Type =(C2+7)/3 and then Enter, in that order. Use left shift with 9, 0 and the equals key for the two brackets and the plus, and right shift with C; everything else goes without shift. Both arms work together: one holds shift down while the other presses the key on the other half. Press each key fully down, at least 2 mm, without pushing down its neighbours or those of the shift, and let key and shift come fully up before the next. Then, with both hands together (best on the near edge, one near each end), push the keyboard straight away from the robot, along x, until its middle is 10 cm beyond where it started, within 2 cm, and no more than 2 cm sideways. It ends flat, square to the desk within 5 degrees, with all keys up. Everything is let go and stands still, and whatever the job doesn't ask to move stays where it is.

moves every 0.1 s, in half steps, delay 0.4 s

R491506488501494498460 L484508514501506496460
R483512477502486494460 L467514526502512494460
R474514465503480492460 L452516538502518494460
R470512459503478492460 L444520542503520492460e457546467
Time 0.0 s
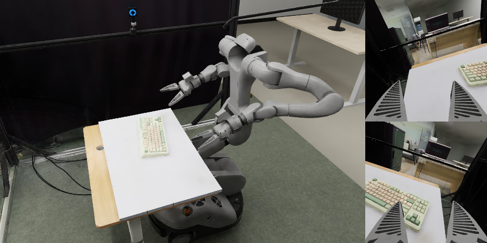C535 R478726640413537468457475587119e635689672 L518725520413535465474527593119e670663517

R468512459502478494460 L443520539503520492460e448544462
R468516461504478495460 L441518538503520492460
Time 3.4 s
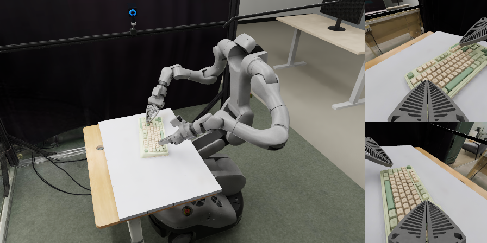C535 R451749606466562429407487533000e554722693 L473753559425561525540511591000e607686490

R501516503 L500504500
R502530507 L502508501
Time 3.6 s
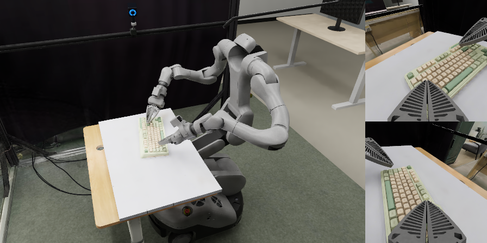C535 R452749606466562429406487533000e554722693 L473753559425561525540511591000e607686490

R502534507 L503512499
R501528504 L504518499
R501522504 L504518499
R502520507 L504514499
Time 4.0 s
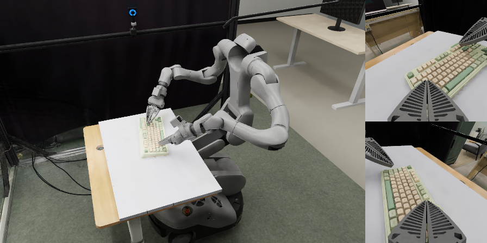C535 R452751606467562429406487532000e555722693 L473754559425561525540512591000e607686490

R503518510 L503506499
R504518512 L503504499
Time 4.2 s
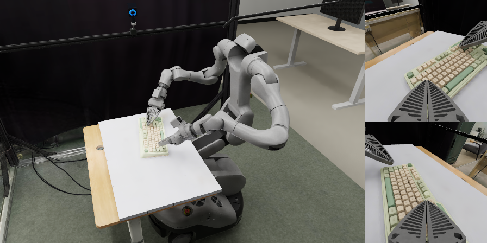C535 R452754606467562429406487532000e556722693 L473756559425561525540511591000e607687490

R495496507
R491476501
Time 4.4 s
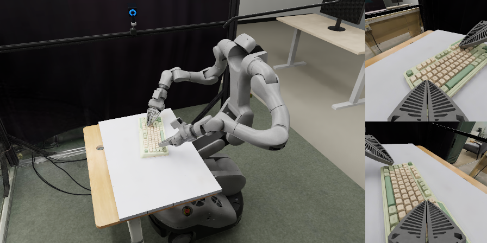C535 R452755606467562428406487532000e557723693 L473756559425561525540511591000e607687490

R495474473 L502510501
R503478446 L502516501
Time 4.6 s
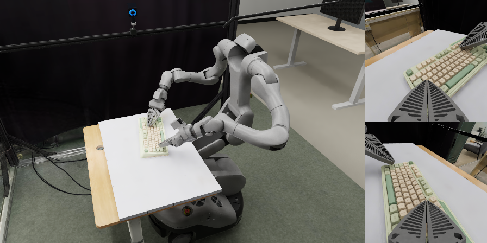C535 R453756607467561428406487532000e557723693 L473757559425561525540511591000e607687490

R502492437 L506518500
R500500436 L508514501
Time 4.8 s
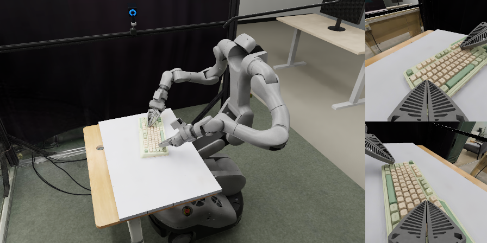C535 R453755607467562429406488532000e557723693 L473757559425561525540511591000e607687490

R496508464 L509514499
R492510493 L509514499
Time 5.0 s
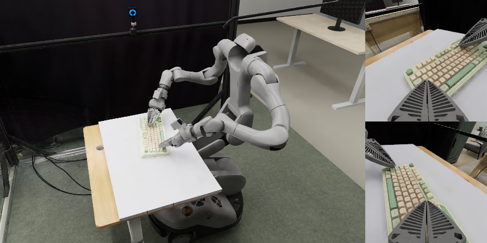C535 R454753599468562429406488532000e554723690 L473759558425561525540512591000e608687491

R493516508 L507510498
R499516508 L506510500
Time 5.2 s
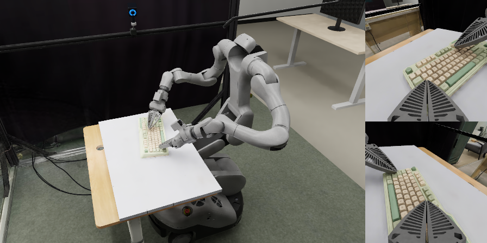C535 R455754594468562429406488532000e554724688 L474759559424560525540512591000e608687491

R501518509 L506510500
R500518511 L507510498
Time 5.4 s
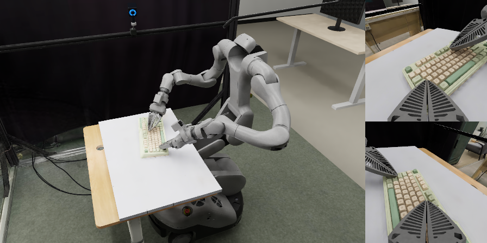C535 R455754592467562429406488532000e553724687 L474760559424560526540512591000e608687491

R495496507 L507510498
R490476503 L506510500
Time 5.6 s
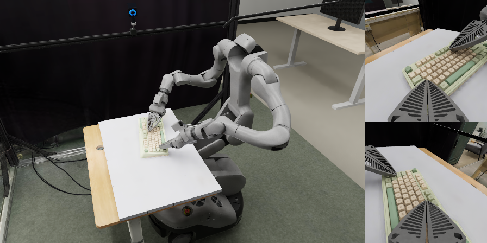C535 R455755592467562428406488532000e554725687 L474760559424560526540512591000e609687491

R500476523 L502494501
R513484545 L496478501
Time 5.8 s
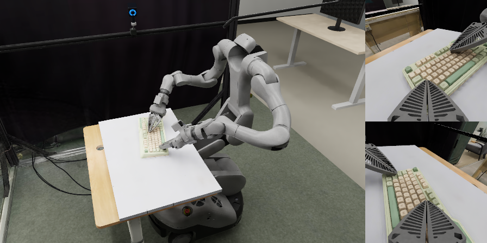C535 R455756592467561428406487532000e555725687 L474760559424560526540512591000e609687491

R529500560 L493478508
R539508563 L490480516
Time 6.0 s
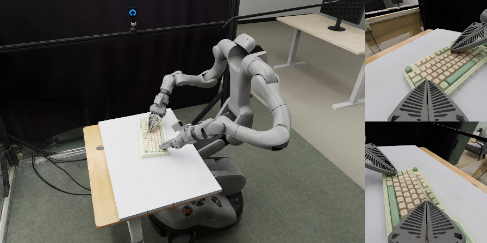C535 R455755593467562429406488532000e555724687 L474760559424560526540512591000e609687491

R542512566 L494488521
R532512546 L496492516
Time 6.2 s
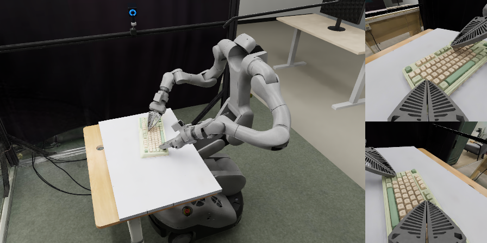C535 R456752598466562429407487533000e557724690 L474759559425561525540511591000e608687491

R528514540 L493490531
R527512548 L490488550
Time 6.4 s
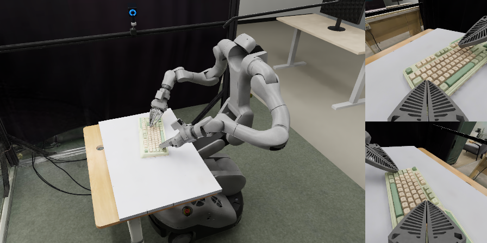C535 R458752603466562429407487533000e560723693 L473758559425561525540511591000e607688491

R521520531 L489488560
R512524509 L486490561
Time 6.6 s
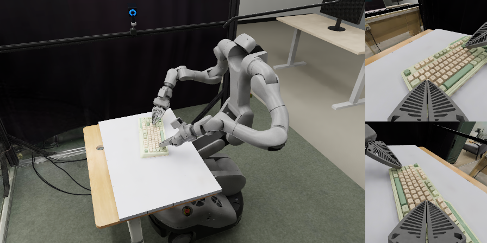C535 R461753608466562429406487533000e565722696 L473757561425561525540511591000e606689491

R505520504e512494509 L487494548
R504518508e511494510 L488492534
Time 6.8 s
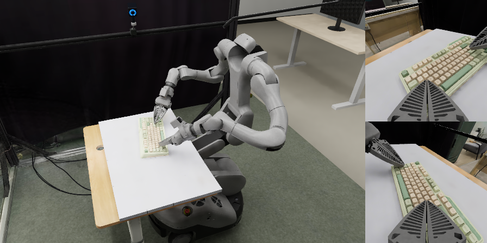C535 R463753613466562429407486533000e568721697 L473757565425561525540511591000e604692493

R505518508 L492502516
R505514508 L494510504
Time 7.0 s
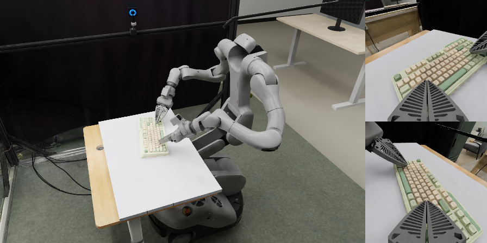C535 R465755614467562429406487532000e571721698 L472758571425562525540511591000e601696495

R502510505 L498510499
R502510507 L504508499
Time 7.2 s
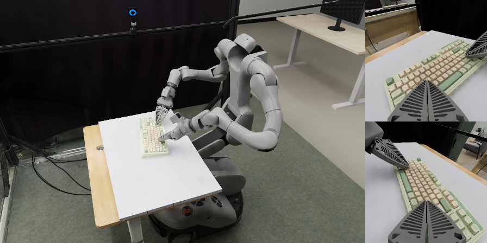C535 R465756614467562429406487533000e571720699 L471757575425561526540511591000e599698497

R502508507 L509512499
R502508507 L509514499
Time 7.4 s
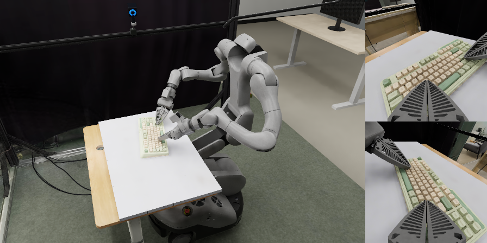C535 R465757614466562429406486532000e572720699 L471759575425561525540511591000e598699497

R502510507 L502496501
R502510507 L493476502
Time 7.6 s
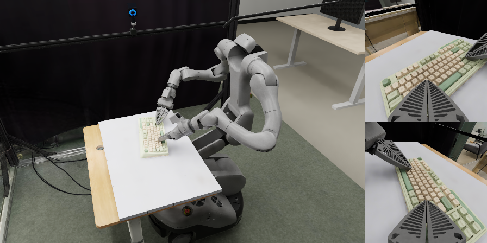C535 R465757614466561429406486532000e572720699 L471760575425561525540511591000e599699497

R499496504 L475474480
R496482501 L451470459e481490493
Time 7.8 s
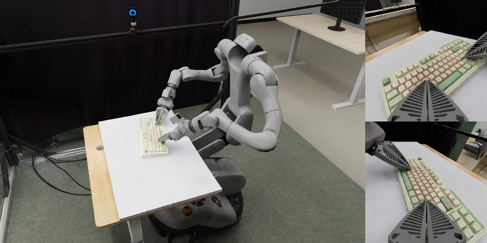C535 R465757614466561429406486532000e572720699 L471760575424560525540512591000e599699497

R496478499 L456480456e485490495
R488480493 L457490455
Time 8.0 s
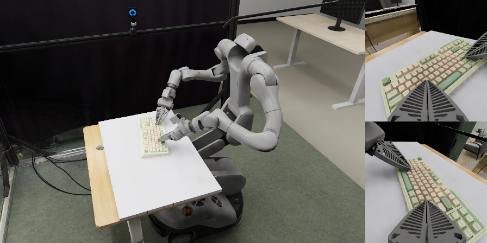C535 R465757614466561429406486532000e572720699 L472759575425561525540511591000e599699497

R482486491 L450496450
R484490492 L454492456
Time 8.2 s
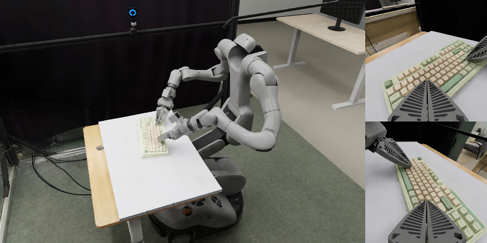C535 R466757615467562429406488533000e572720699 L468757572425561526540511591000e597698497

R473490486 L476498478
R461488477 L491508495
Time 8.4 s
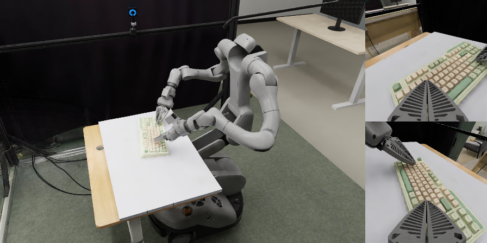C535 R465755614467562429406487533000e570720699 L464757568426561526540510591000e595697496

R451488476 L501512498
R449490477 L505510498
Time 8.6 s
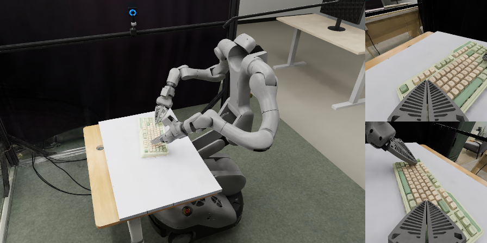C535 R463754613467562429406487533000e568720699 L460757564425561526540511591000e594696495

R457494482 L510512497
R466496488 L510514497
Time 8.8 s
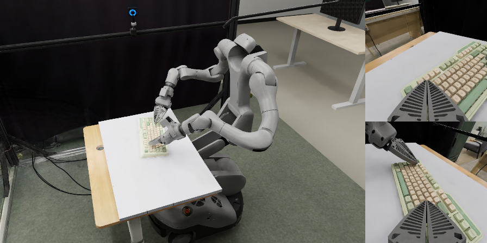C535 R460754611467562429406488533000e564721698 L459757563425561525540511591000e593695495

R479498494 L501496498
R487498500 L494478500
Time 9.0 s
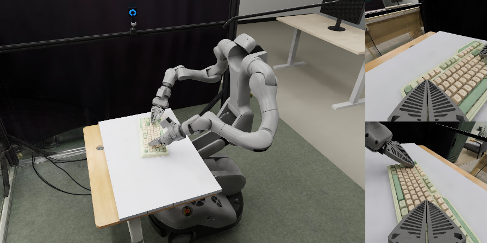C535 R456754608468562429406488532000e559721696 L459758563425561525540511591000e594695495

R493498502 L524476492
R495498502 L550478484
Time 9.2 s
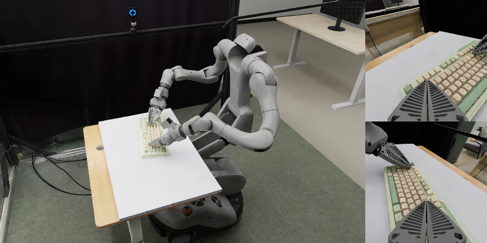C535 R453753607468562429406488532000e556722695 L459758563424560526540511591000e594695495

R494498504 L546498491
R495498502 L550510492
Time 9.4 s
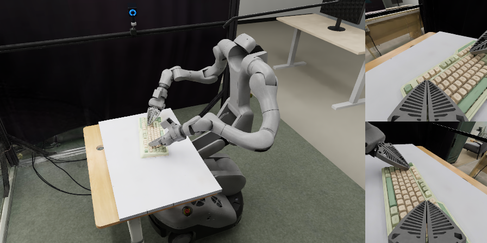C535 R453753606467562429406488532000e555722694 L460757562425561525540511591000e595694494

R495498502 L559510485
L550514491
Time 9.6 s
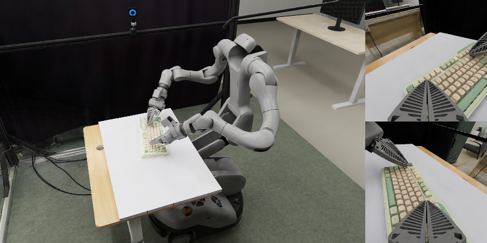C535 R452753606467562429406488532000e555722694 L463755561424560525540512591000e597693493

L525520501
L506514502
